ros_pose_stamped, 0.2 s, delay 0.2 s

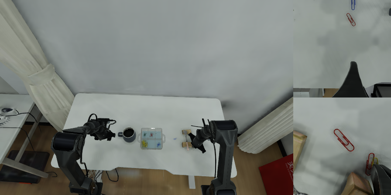R 298 -289 17, 1 1 -100, -83 -56 -1, 0. L 285 290 143, 6 0 -100, -1 -100 0, 50. Camera -84 10 1135, 57 3 -82, 4 -100 -1
right_pose: {position: {x: 0.2982, y: -0.2887, z: 0.0167}, orientation: {x: -0.883, y: 0.470, z: -0.002, w: 0.006}}
right_gripper: {position: 0.0000}
left_pose: {position: {x: 0.2852, y: 0.2897, z: 0.1425}, orientation: {x: -0.999, y: 0.007, z: -0.031, w: 0.002}}
left_gripper: {position: 0.0498}

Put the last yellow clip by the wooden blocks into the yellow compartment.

right_pose: {position: {x: 0.2981, y: -0.2918, z: 0.0122}, orientation: {x: -0.883, y: 0.469, z: -0.005, w: 0.007}}
right_gripper: {position: 0.0006}
left_pose: {position: {x: 0.2854, y: 0.2899, z: 0.1425}, orientation: {x: -0.999, y: 0.007, z: -0.031, w: 0.002}}
left_gripper: {position: 0.0504}
